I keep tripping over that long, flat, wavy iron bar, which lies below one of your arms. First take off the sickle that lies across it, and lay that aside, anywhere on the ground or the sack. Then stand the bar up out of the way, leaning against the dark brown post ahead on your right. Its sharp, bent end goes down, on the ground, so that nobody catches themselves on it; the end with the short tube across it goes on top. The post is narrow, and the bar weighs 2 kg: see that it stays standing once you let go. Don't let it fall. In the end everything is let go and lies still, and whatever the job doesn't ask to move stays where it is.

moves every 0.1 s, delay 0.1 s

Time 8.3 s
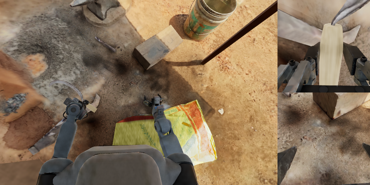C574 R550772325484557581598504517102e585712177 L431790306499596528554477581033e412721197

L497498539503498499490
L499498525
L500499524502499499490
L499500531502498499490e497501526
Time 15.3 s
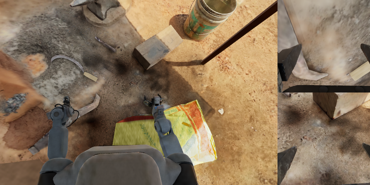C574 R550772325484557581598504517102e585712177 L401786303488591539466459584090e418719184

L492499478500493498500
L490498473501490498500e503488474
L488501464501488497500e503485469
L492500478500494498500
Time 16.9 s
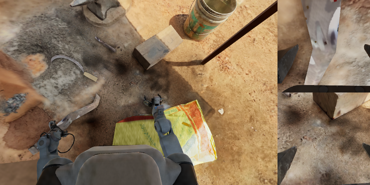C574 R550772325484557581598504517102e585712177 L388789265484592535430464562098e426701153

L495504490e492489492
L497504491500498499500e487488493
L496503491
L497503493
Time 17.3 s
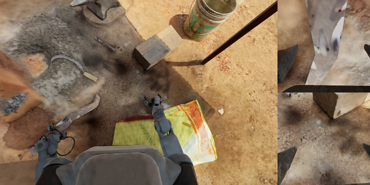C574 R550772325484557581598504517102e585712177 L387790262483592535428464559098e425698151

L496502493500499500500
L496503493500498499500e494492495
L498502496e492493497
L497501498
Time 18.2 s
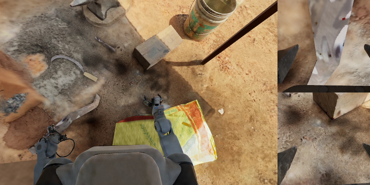C574 R550772325484557581598504517102e585712177 L384796261483592535427465558098e423698151

L495525510
L495520509
L496517507e490507511
L496514506499500500500e489505510
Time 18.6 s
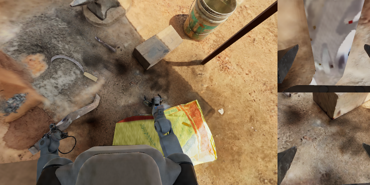C574 R550772325484557581598504517102e585712177 L383805264483592534427465558098e421703156

L498508503
L499506504500500500493
L499506504500500500493
L498507504500500500495
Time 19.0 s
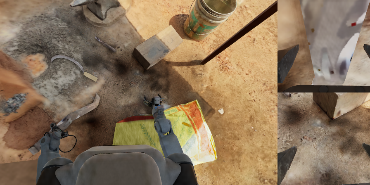C574 R550772325484557581598504517102e585712177 L382808265483593533426466559093e419704159

L497506504
L498504503
L498504504
L498505504
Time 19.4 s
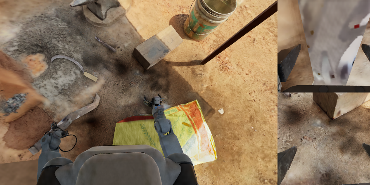C574 R550772325484557581598504517102e585712177 L382810265483593533426466558092e419705160

L498504503500501500460e495500503
L499501502500501500460e495499501
L500499502501500500460
L501500501500500500460
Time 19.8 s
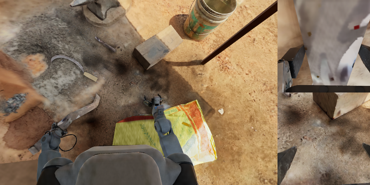C574 R550772325484557581598504517102e585712177 L381811266483593533427466559076e418705161

L500500501500500500460
L500500501500500500460
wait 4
L501496501500502500490
L501491501500504500490
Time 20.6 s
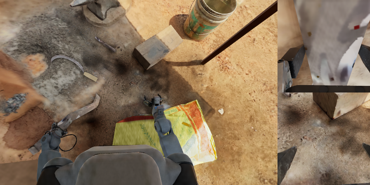C574 R550772325484557581598504517102e585712177 L381811266484593533427466559076e418705160

L501484502500503500490
L498475507
L497466515503502501490
L498463515502502501490
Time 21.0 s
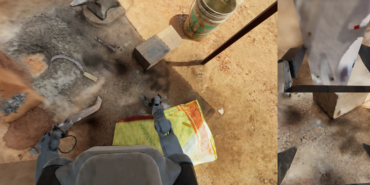C574 R550772325484557581598504517102e585712177 L384807263487595530428471562076e416702159

L500466513501502501490
L501470513501502500490e500499499
L500475513e504502500
L499478513503501501490
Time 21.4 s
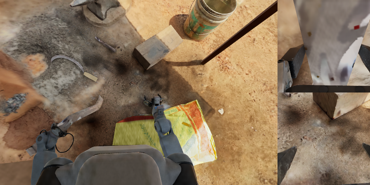C574 R550772325484557581598504517102e585712177 L387799264490596527428474564076e414701158

L497484512503501501490
L496488510503500502490
L494491508502500502490
L494491509
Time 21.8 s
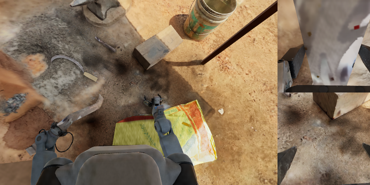C574 R550772325484557581598504517102e585712177 L387797265490596528428474564076e414701158

L495491509502501502490
L495491510503501502490
L496492508
L498495505
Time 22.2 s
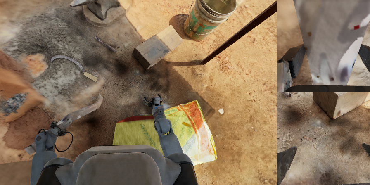C574 R550772325484557581598504517102e585712177 L386795266489595530429472564076e414701158

L500498502
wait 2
L508499503500502500490
L516499506499504499490
L528499509499506499490
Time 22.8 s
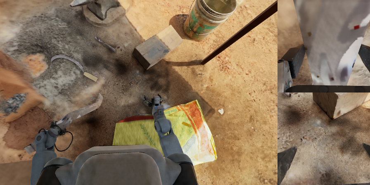C574 R550772325484557581598504517102e585712177 L388795267490595529430472566076e415702159

L534498512499506499490e509511507
L526498509499504499490e513512506
L528498511500504498490
L531499512500506499490
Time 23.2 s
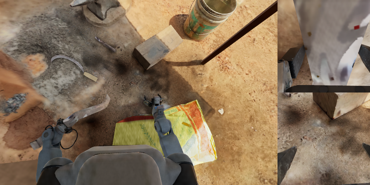C574 R550772325484557581598504517102e585712177 L399794271492595529435473571076e416705161

L538499513499507498490
L527499509499505498490e511511508
L524499510500506499490e514512508
L529500512499506499490
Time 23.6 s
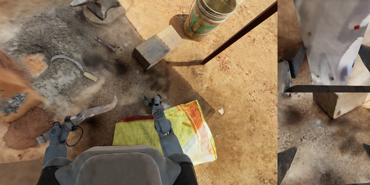C574 R550772325484557581598504517102e585712177 L409794275495596528440475576076e417708165

L539500514499509498490
L531499511500507498490
L527499510499507499490e506510511
L529501511498509500490e506512515
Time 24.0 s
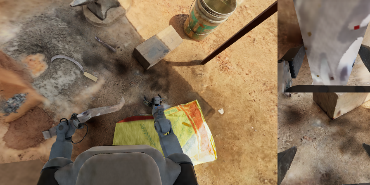C574 R550772325484557581598504517102e585712177 L421794279499597526449477583076e418711169

L540501515499511498490
L531501509499508498490
L528502508498508499490
L529503510498511500490
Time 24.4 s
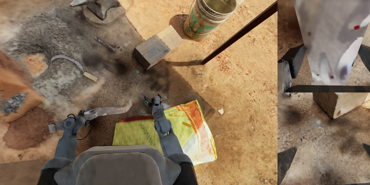C574 R550772325484557581598504517102e585712177 L432794283503597525458479588076e418715175

L538502514498513498490
L528501508499508498490
L525502509499508499490
L529503511498512500490
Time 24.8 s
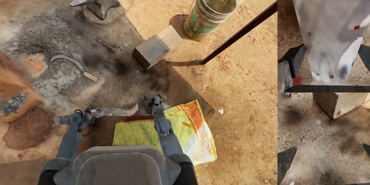C574 R550772325484557581598504517102e585712177 L443794287507597522471481594076e417719184

L537502514498514499490
L538503514498514499490
L536504513497514499490
L531503511497512499490e493505534
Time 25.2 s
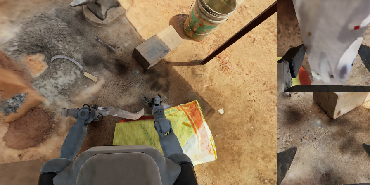C574 R550772325484557581598504517102e585712177 L456795293511598517491484598076e416722195

L533503512498513499490e492504537
L534504513497516500490
L528504510498512500490
L531503511498512500490
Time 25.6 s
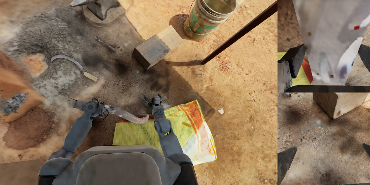C574 R550772325484557581598504517102e585712177 L468796298514598513509486599076e414724209

L534505511496516500490e500501544
L528503509497512499490e494497539
L525503511498513501490
L527506512497516502490
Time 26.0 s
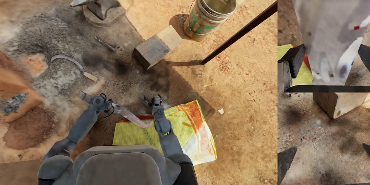C574 R550772325484557581598504517102e585712177 L477798302515599506528490595076e415724222

L524503508498511500490
L528503508498511499490e502494536
L529507509497516501490e504490547
L530509513497520503490
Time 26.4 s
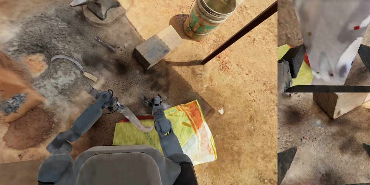C574 R550772325484557581598504517102e585712177 L488800305515599500547493588076e418723236

L530509515497520503490
L528513511496519503490
L525517507495518503490e520485544
L518522505495513504490e517484541
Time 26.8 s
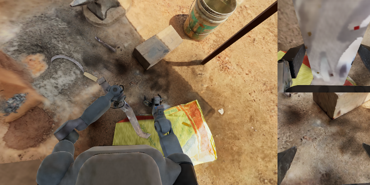C574 R550772325484557581598504517102e585712177 L499805309511599492569498572076e426720251

L509523506497509505490
L505520505497506504490
L504516500497504503490e512491519
L504513500498502502490e508490518
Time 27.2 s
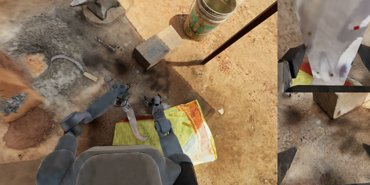C574 R550772325484557581598504517102e585712177 L502814311506599488576503565076e431716260

L502510501499501503490
L500507501
L502506500
L500500500500500500490
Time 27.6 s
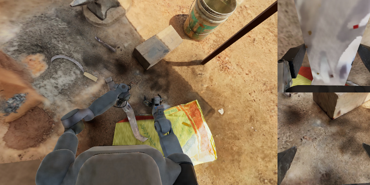C574 R550772325484557581598504517102e585712177 L501817311504599487576505565076e432714263

L500500500
hold
L502501497
L503500497
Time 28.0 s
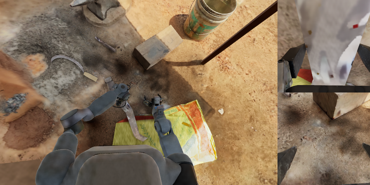C574 R550772325484557581598504517102e585712177 L500818312505599488576504565075e432714263

L502500498
L502499498
L502499499
L502499499
hold
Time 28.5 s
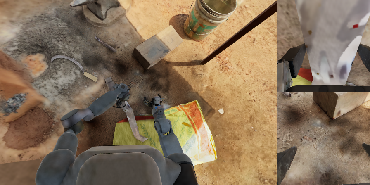C574 R550772325484557581598504517102e585712177 L501818311505599488576504564075e432715263

hold
hold
hold
L500500501500500501527
L500500501500500501527
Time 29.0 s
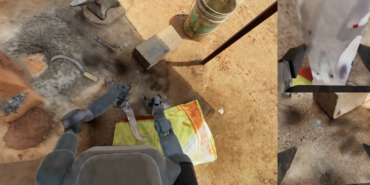C574 R550772325484557581598504517102e585712177 L501817311504599487576505564077e433714263

L500501501500500500523
L493507494499499501508
L493507494
L495504497
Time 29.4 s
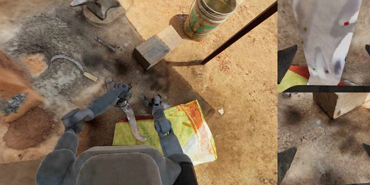C574 R550772325484557581598504517102e585712177 L502817312505599488576504565101e433714263

L498502499
L499501499
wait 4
L499485502
L499471504
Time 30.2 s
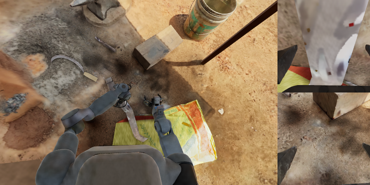C574 R550772325484557581598504517102e585712177 L501816311504599487576506565101e432714264

L502474506
L498474506e482486514
L489470502e474481516
R492502498496497498500e512499510 L475473506504501502500
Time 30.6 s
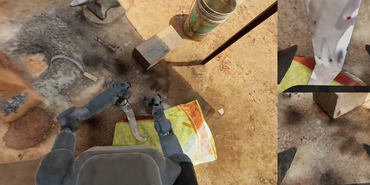C574 R550772325484557581598504517102e586712179 L498805312504599487576505565101e425711265

R484504495491494496500e517501518 L472480502506501502500
R481499498492493496500 L473487497504501502500
R479500498493493496500 L473489496504501502500e469483502
R479505496492493496500 L470489497504501502500e466479503
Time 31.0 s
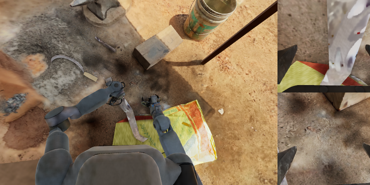C574 R544775322481568571597501525102e594712187 L486799312501600493575504566101e412706265

R478505497492493496500e550487553 L465488499505502503500
R477507497492493495500e561479570 L468488499505501502500
R476509497492491494500 L469488497504501502500
R474511495491491495500 L469489496504500502500e470480495
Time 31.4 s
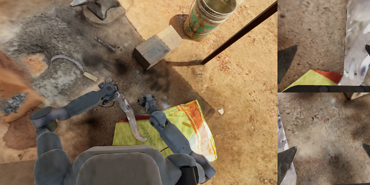C574 R535779319479578559594500534102e607707208 L471795311497600500576503565101e399699263

R476512496491492495500e519484567 L468489496504500502500e470477495
R477513497492492494500 L467488498504501502500
R477513497493493494500 L468488498504501502500
R476515496492493495500 L468488498504501502500
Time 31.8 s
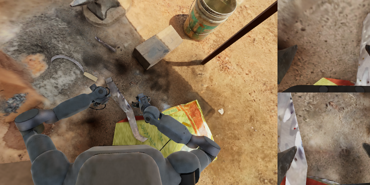C574 R526785316480587545590498543102e612702233 L457791310493600505576502565101e388691259

R475515496491492495500e491486561 L468489497504501502500
R477515498492492495500e487485560 L468490496504501502500e476478487
R478514499493493495500 L468490495504501502500e477477486
R479516497492493494500 L468489497504500502500
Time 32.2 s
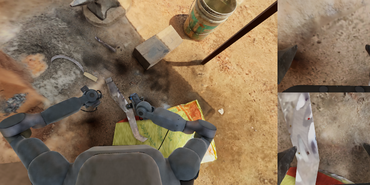C574 R515792312481593531586500552102e607698254 L443787309490599511576501565101e379684253

R480514497493494495500e477486547 L473490499504500502500
R488509502496496496500 L482493499503500501500
R491508501496496497500 L493497498
R489508498496496497500e484489526
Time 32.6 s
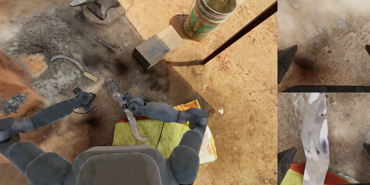C574 R508797310484597521582501558102e599695268 L434784308488598515576499565101e373679249

R489506500497497497500e483489525
R492505501497497498500
R495505501498498498500 Le499494505
R496504500498499498500e489488518 Le499493506
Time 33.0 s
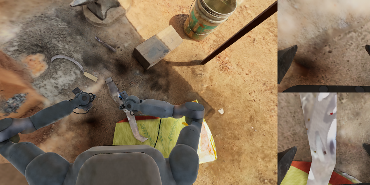C574 R504798309486598516580502561102e594692275 L435784308488598515576499565101e373679248

R495504499498498499500e488485521 L500498501
R496503503499498498500
R496504501498499498500
R496502500e490487515
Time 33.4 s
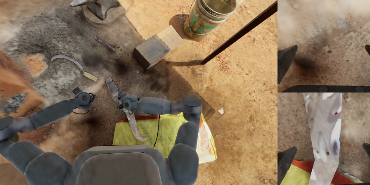C574 R501800308488598512578502562102e590688281 L435784308488598515576499565101e373677249

Re494486513
R502499504
hold
hold
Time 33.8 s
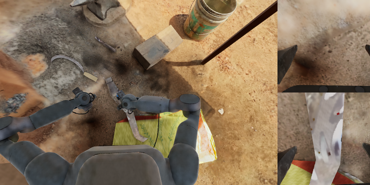C574 R501800308488599512578502562102e587686284 L435784308488598515576499565101e373677250

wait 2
R498515503
R496529506499499500500
R498533504e478501510
R500529504498500499493e479496512
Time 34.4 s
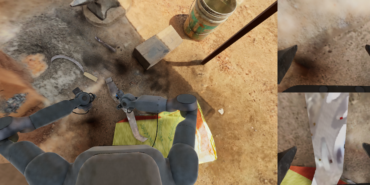C574 R499809309487599510578504563102e583687285 L435784308488598515576499565101e373677250

R501522507499499498493
R501517508500500499495
R500514504
R501510500e488491510
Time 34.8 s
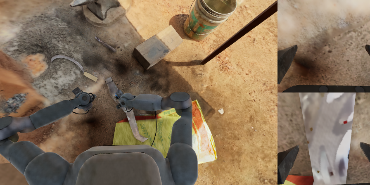C574 R499816312488599509577504564096e577687288 L435784308488598515576499565101e373677250

R501508499e486488513
R502506504
R502507504
R500507502
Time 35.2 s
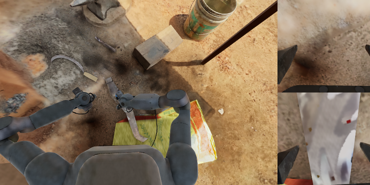C574 R499819312488599509577504563096e573685290 L435784308488598515576499565101e373677250

R500506500e491496505
R500507499500500500494e490495506
R501506503500500499494
R502503503500500499460
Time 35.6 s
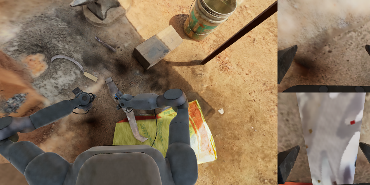C574 R498822312488599509577504563091e570685291 L435784308488598515576499565101e373677250

R501501501500500500460
R500500499500500500460
R500500499500500500460
R500500500500500500460
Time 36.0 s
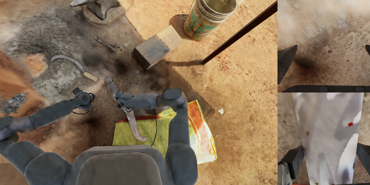C574 R498822312488599509577504563075e570685291 L435784308488598515576499565101e373677250

R500500500500500500460
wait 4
R501492500501500501490
R502484500503500502490
R504472504505501503490
